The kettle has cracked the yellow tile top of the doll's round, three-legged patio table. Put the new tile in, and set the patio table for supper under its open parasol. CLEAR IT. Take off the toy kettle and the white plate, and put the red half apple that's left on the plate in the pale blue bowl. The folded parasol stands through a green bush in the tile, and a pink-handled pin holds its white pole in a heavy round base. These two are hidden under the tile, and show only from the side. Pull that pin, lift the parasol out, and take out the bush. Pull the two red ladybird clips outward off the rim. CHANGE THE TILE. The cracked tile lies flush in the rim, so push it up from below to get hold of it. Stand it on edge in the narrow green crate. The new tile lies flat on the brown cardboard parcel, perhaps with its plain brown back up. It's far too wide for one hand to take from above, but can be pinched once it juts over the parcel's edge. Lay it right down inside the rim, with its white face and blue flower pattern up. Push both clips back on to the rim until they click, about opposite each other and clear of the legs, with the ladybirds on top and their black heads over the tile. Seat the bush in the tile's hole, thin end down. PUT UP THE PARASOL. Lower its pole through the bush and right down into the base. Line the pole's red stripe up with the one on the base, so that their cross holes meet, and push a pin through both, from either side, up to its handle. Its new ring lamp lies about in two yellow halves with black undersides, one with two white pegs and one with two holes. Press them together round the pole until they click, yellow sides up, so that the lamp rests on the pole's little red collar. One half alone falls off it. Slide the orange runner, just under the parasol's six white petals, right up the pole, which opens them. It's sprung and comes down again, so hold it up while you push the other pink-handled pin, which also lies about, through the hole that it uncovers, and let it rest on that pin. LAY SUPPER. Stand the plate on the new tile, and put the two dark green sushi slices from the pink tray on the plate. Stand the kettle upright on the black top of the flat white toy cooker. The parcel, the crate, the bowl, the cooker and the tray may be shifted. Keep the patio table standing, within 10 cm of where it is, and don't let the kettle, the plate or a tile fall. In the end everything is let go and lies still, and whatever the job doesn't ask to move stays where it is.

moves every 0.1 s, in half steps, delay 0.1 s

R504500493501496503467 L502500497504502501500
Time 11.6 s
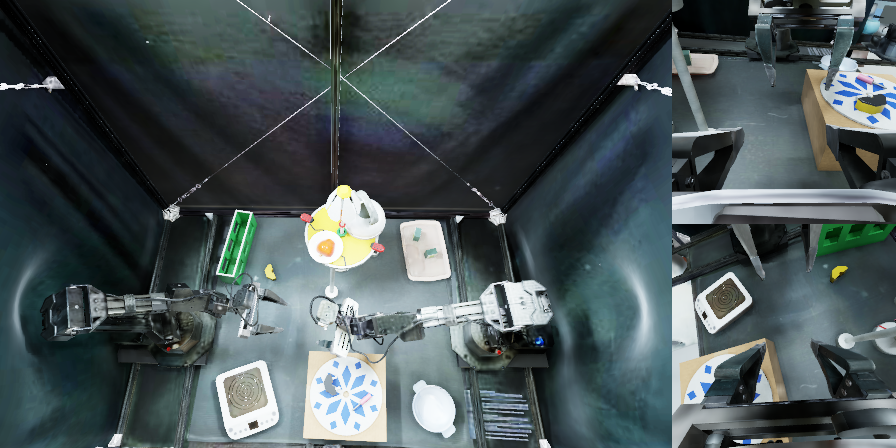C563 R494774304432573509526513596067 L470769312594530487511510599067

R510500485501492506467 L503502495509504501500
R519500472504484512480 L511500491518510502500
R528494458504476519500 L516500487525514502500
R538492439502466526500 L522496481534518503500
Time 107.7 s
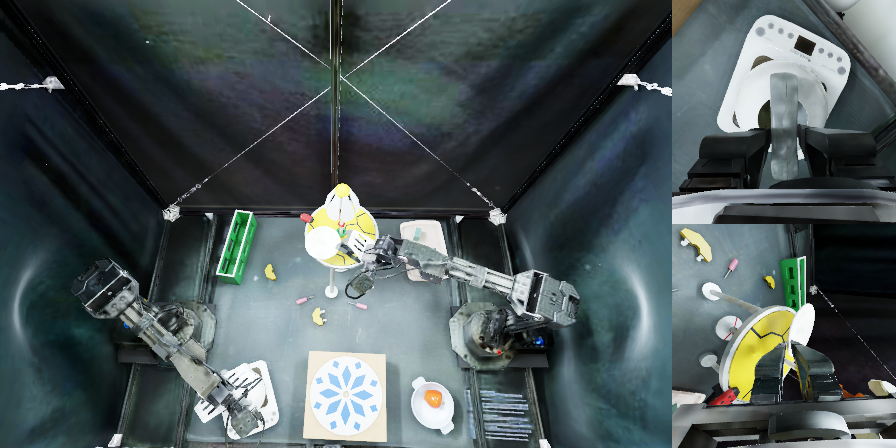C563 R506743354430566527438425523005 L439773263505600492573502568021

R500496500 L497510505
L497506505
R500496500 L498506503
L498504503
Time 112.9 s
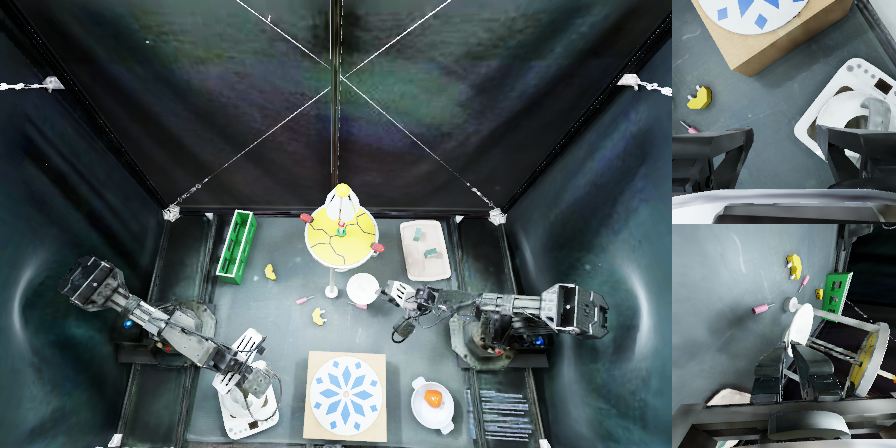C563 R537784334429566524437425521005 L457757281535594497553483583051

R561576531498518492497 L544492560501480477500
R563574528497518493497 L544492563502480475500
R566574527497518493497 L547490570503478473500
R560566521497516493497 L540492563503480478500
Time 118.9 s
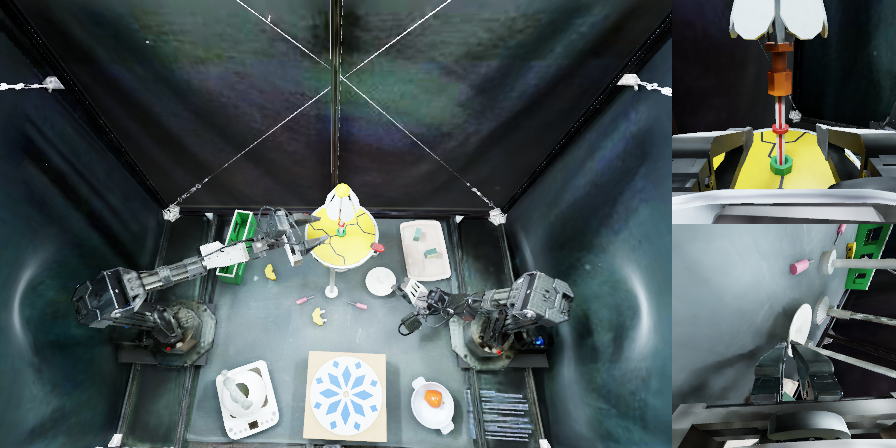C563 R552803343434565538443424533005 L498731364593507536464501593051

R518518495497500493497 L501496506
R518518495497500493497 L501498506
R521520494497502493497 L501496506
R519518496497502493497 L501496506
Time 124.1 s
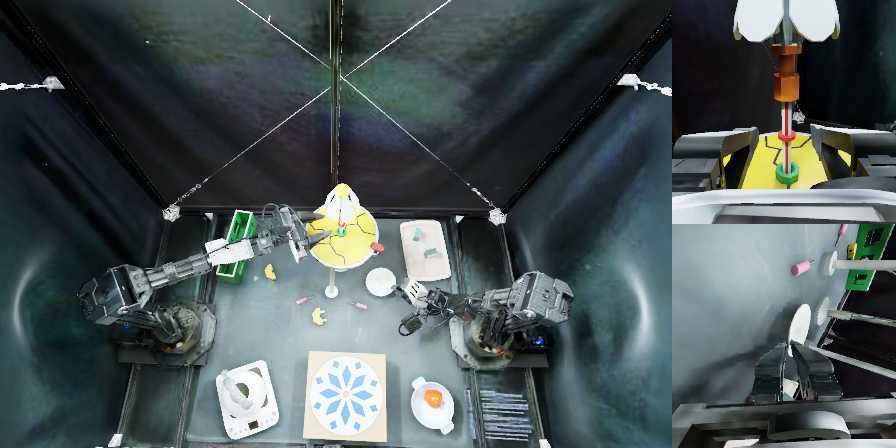C563 R552803343434566537443425532005 L501730367593506537463500593042

R518518495497502493497 L519502496
R522520496496502492497 L517500497
R519518496497500493497 L517502497
R521520494498500492497 L519500496
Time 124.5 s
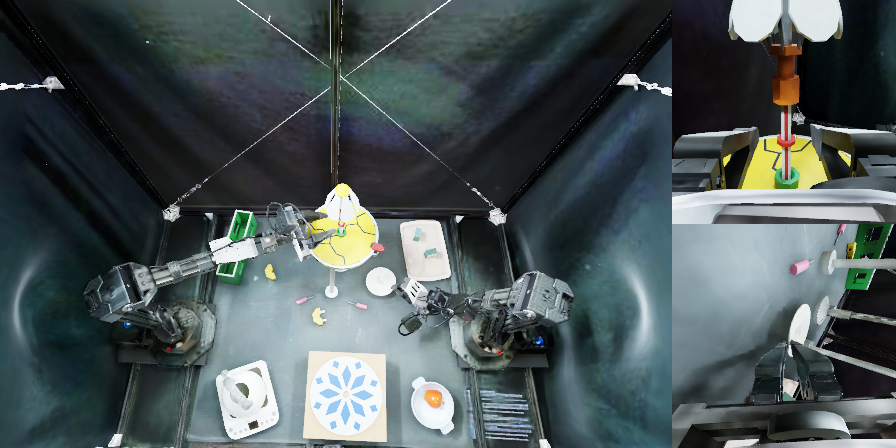C563 R552803343434566537443424532005 L503731368593506537463500593042

R521518494497502493497 L517502497
R519518496497502493497 L518500495
R519518496497500493497 L519500496
R521520494497500493497 L518500495
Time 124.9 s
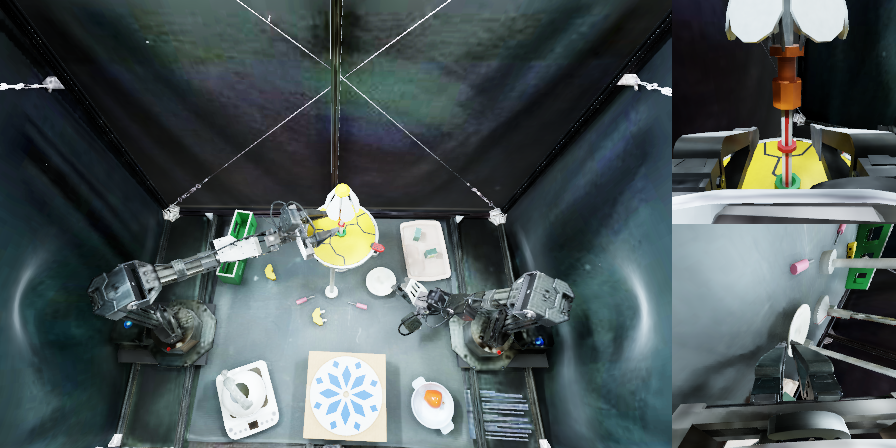C563 R552803343435566538443424533005 L506731369593507537463500593042

R518518495497500493497 L517500497
R519518496497502493497 L518500498
R519518496497502493497 L518500495
R523522494496502492497 L518498495
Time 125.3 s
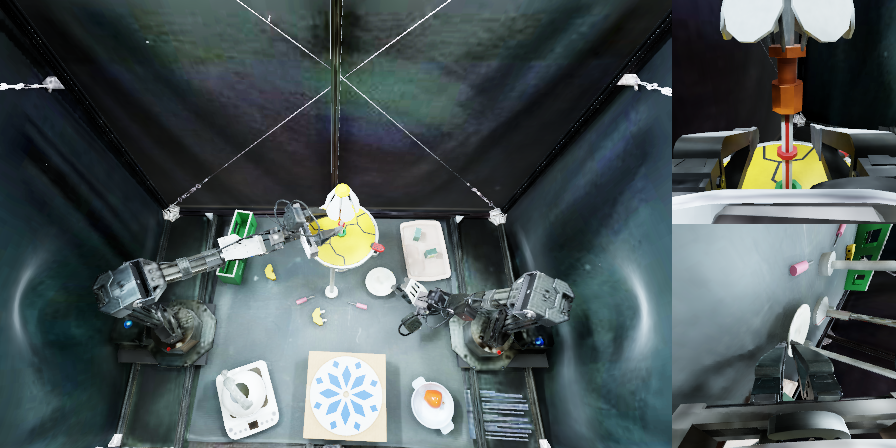C563 R552803343434565538443424532005 L508731370593507537463500593042

R521520494497500493497 L518500495
R523522494498500492497 L516500494
R523526494496502492497 L514498493
R525530495496502492497 L513500494
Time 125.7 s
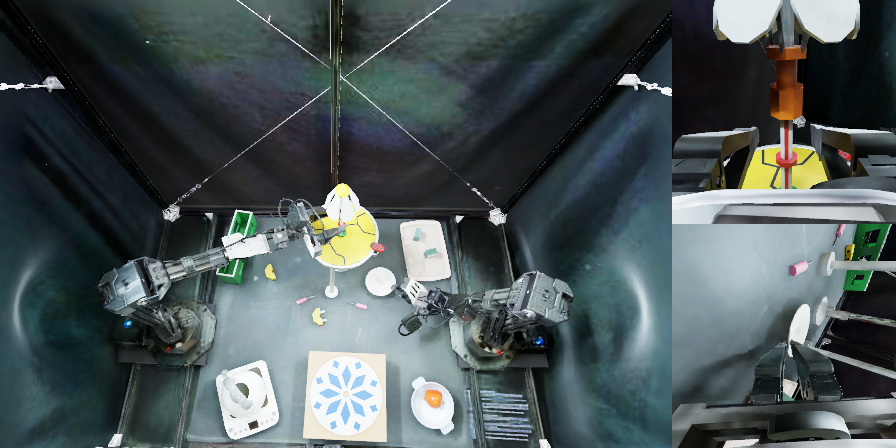C563 R551803343434565538443424532004 L510731371593507537463500593042

R525534495497502493497 L512502493
R525536495496502492497 L507498493
R523538494496502492497 L506500492
R523538494497502491497 L504498491
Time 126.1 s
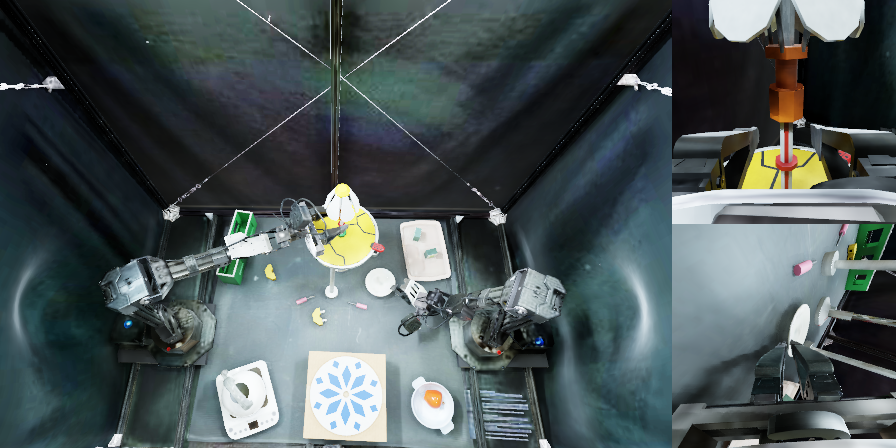C563 R552805343434565538444424532004 L512731371593507537463500593042

R522534493497502493497 L503498492
R500500500500500500497 L500500500
R500500500 L500500500
R504504498
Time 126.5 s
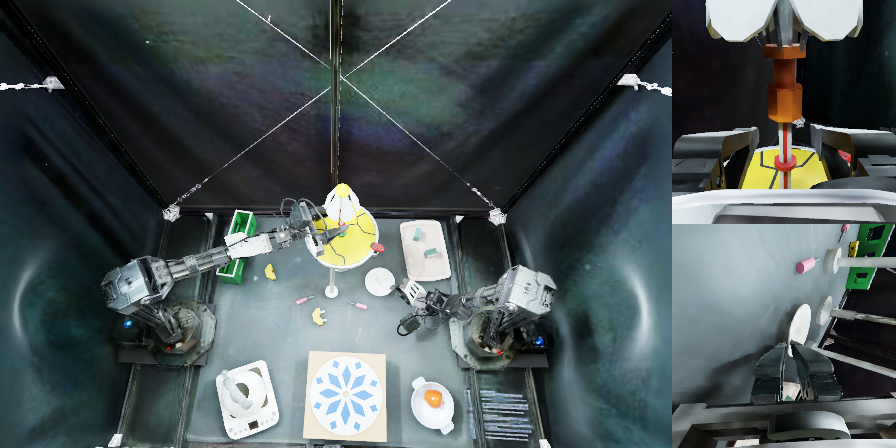C563 R551806344433564539445423532005 L512731371593507536464500593042

R508510496
R509512497
R511512495
R512512493
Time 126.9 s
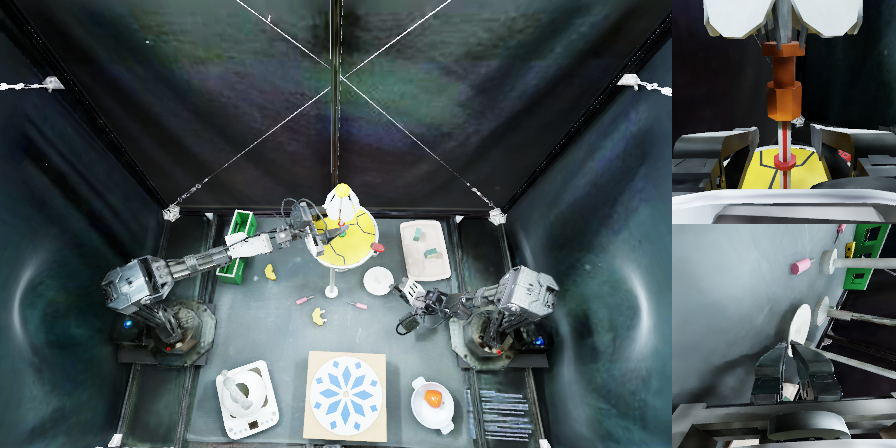C563 R550805344433563539445423532005 L512732371593507536464500593042

R512512496
R512512496499500497514 L498500499500498500460
R512512496498502496510 L499502497500500500460
R514516493499500494506 L497506498500500500473
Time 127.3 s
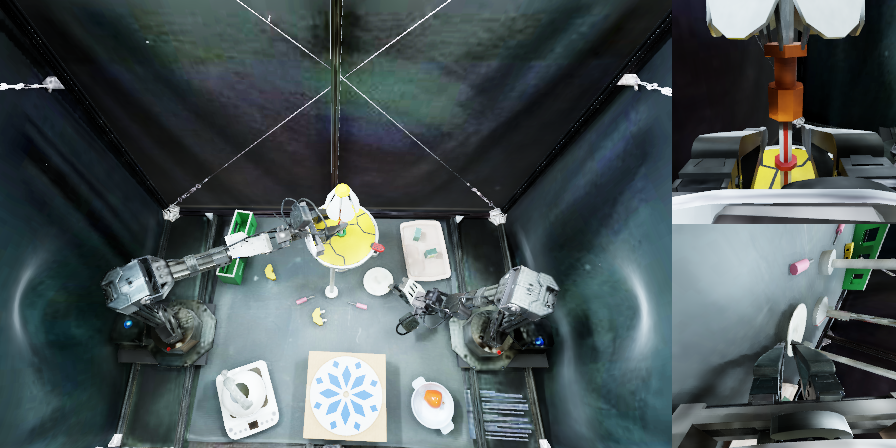C563 R550805344432563539446422531011 L512731371593507536464500593018

R514518493497500493500 L497508498500500500491
R517520492497500491500 L497508498497500501491
R519522489496498488500 L497510498499500502491
R527522484496498488500 L498508499
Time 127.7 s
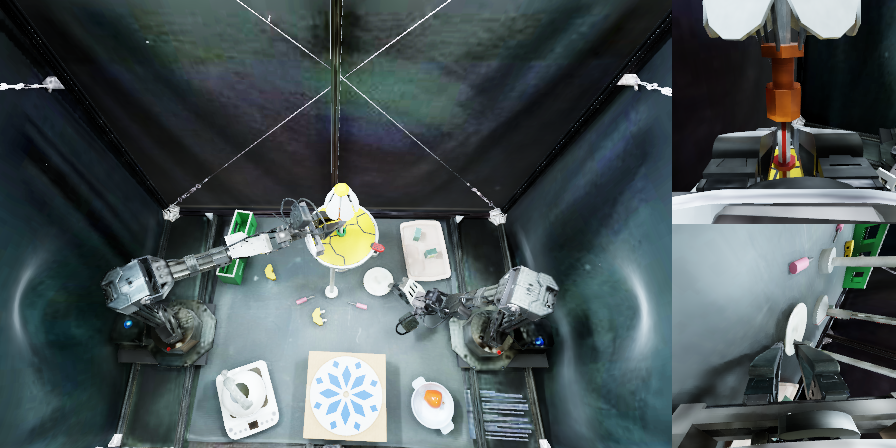C563 R550805344433563539445423532014 L512731371593506536463501593010

R533520483496498488500 L498508499
R538514479497500491500 L498508499
R542508477497500491500 L497510498
R538494479498498492500 L497506498
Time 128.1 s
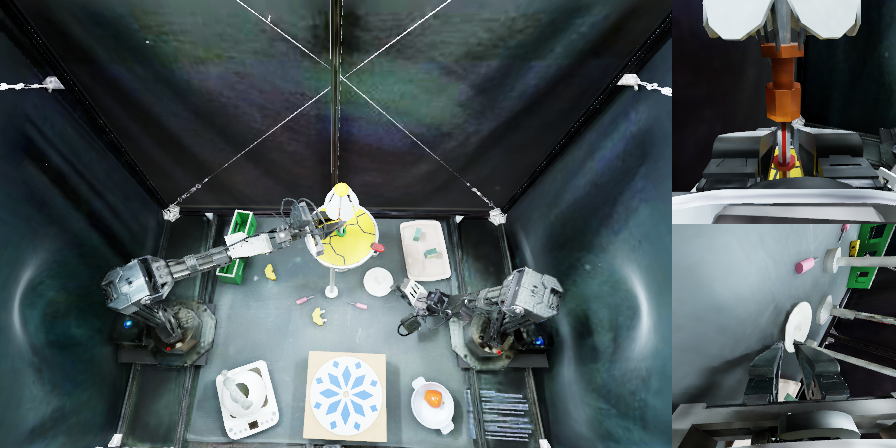C563 R552805343435565539444424533014 L512731371593506536464501593010

R534490484497498491500 L497510498
R530492487497500491500 L497510498
R526498491498500492500 L498506496
R523500491497500493500 L499508497
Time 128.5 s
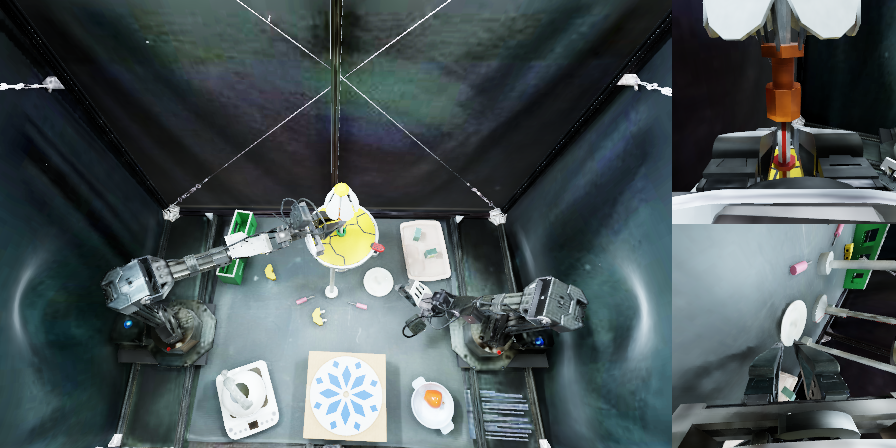C563 R555800341435565539444424532014 L512731371593506536463501593010

R518502491497498493500 L497508498
R517504492497498493500 L499508497
R517504492497500493500 L498508496
R518508495498500492500 L498508496
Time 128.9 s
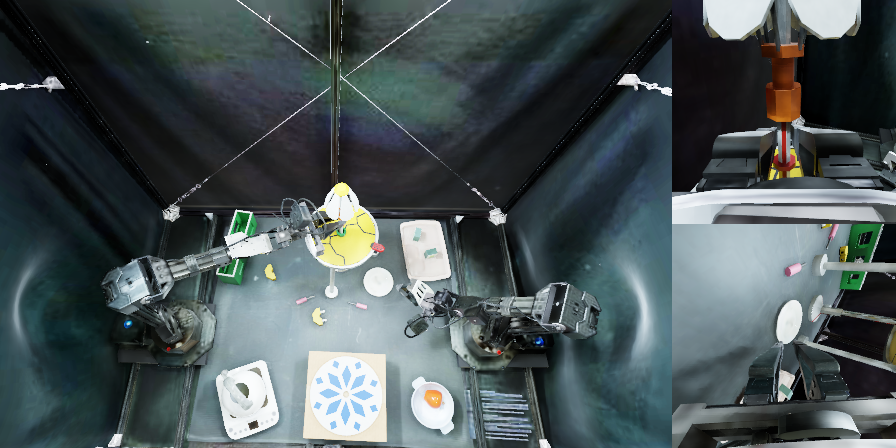C563 R555797341434565538444424532014 L512731371593506536463501593010

R515510496497500493500 L498508496
R513510494497500493500 L498508496
R512512496497500493500 L499506497
R511514498499500494500 L498506499
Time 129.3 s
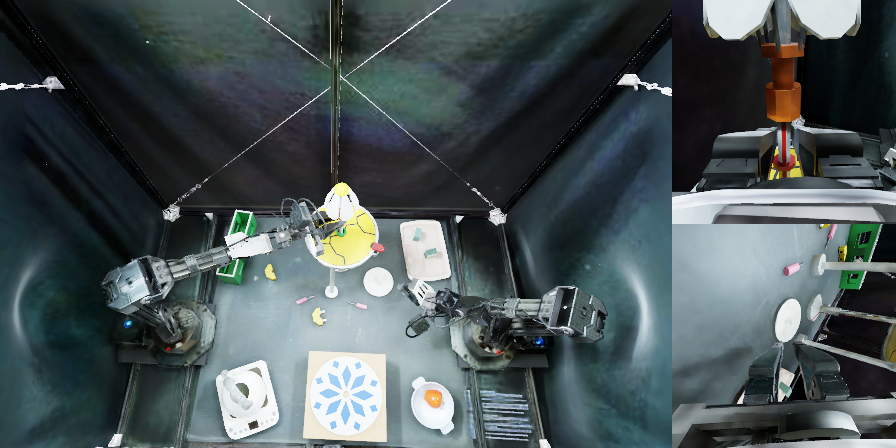C563 R556796341434565538443424532014 L512731371593506536463501593010

R512516496499500494500 L498506499
R511516498499500494500 L498508499
R512518496497500493500 L498508499
R512518496497500493500 L499508497
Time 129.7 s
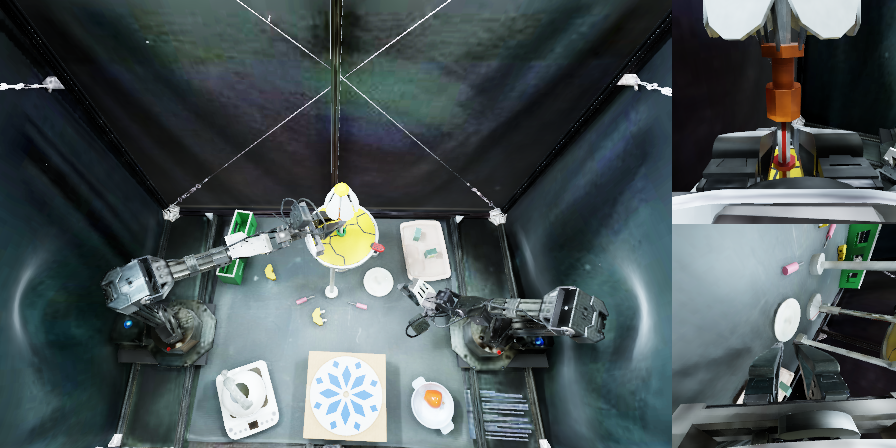C563 R556796341434565538444424533014 L512731371593506536463501593010

R512518496497500493500 L498508499
R512518496497500493500 L498508499
R512516496497500493500 L498506496
R512518496497500493500 L498506499
R509516497497500493500 L498506499
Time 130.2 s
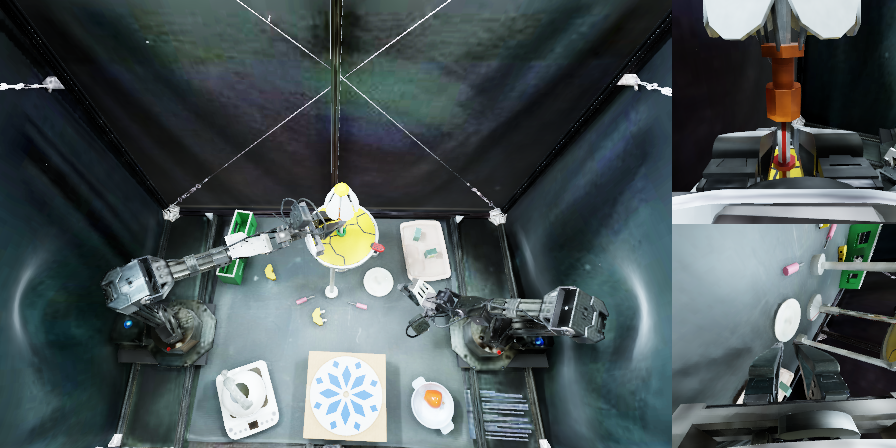C563 R556796341434565538444424532014 L512731371593506537463501593010

R511516498497500493500 L498506499
R511516498497500493500 L498506499
R511516498499500494500 L498506499
R511516498 L499506497
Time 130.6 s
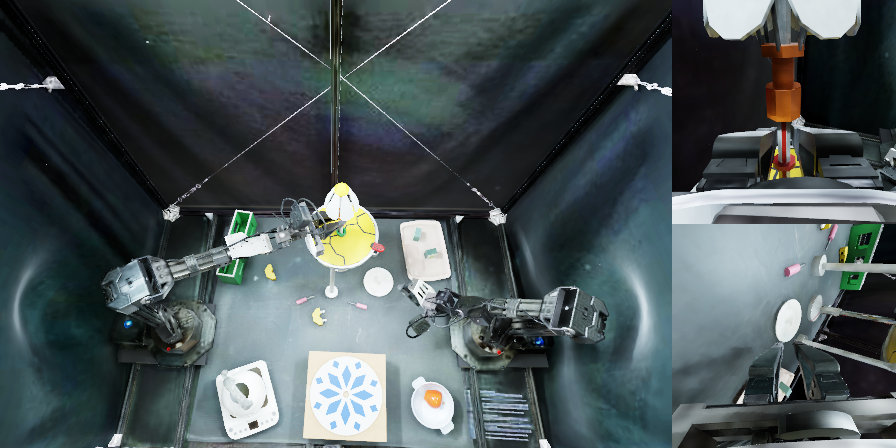C563 R556796340434565538443424532014 L512731371593506537463501593010

R510516499 L498508499
R512520496497500493500 L498506499
R512518496497500493500 L498506499
R512518496497500493500 L498506499
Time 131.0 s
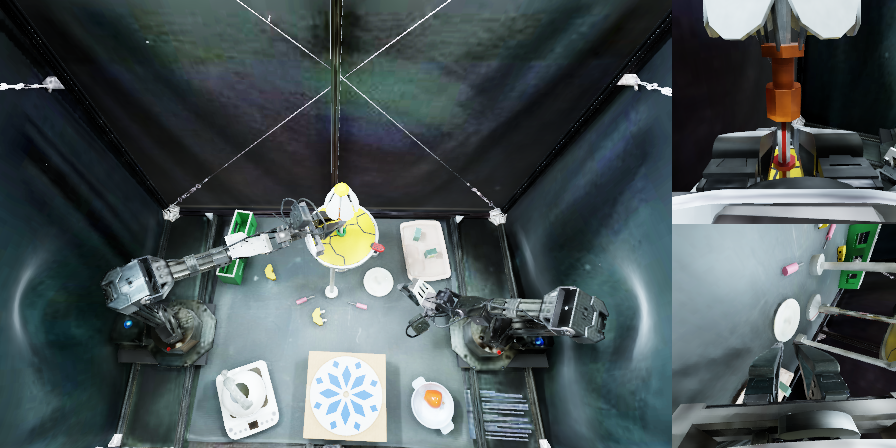C563 R556796341434565538444424532014 L512731371593506537463501593010

R514518497497500493500 L498506499
R512518496497500493500 L499506497
R511518498497502493500 L498506499
R514518497497502493500 L498506499
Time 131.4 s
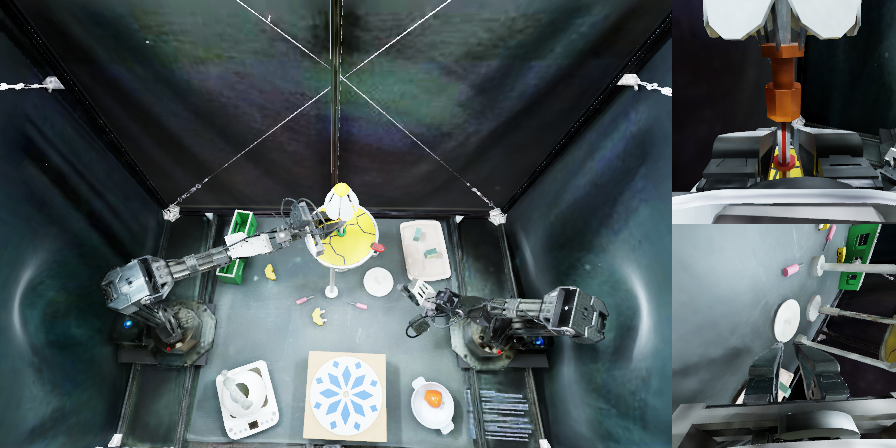C563 R556796341434565538444424532014 L512731371593506536463501593010

R511518498497500493500 L498506499
R511518495497498493500 L498506499
R512518496497500493500 L498506499
R514518497497500493500 L499506497
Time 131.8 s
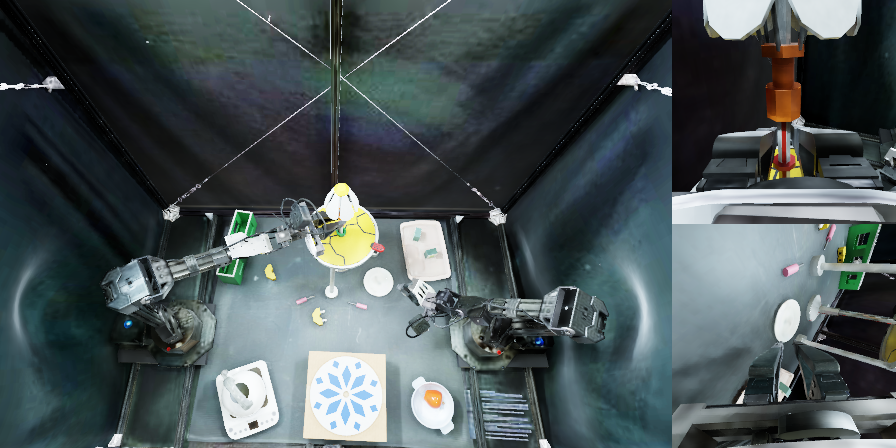C563 R556796340434565538444424532014 L512731371593506536463501593010

R513518499497502493500 L498504499
R514518497497502493500 L498504499
R514518497497502493500
R512518496498500492500 L500504500
